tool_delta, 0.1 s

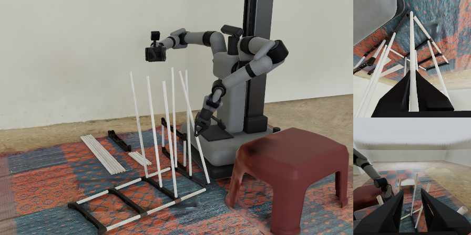R -80 330 1736, 27 -1 -96, -96 -1 -27, 39. L 93 668 1605, -39 92 2, -8 -1 -100, 11. Camera 966, 0 34 94, 100 0 0

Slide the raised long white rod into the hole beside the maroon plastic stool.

R500500500500500500501 L500489502500499500489
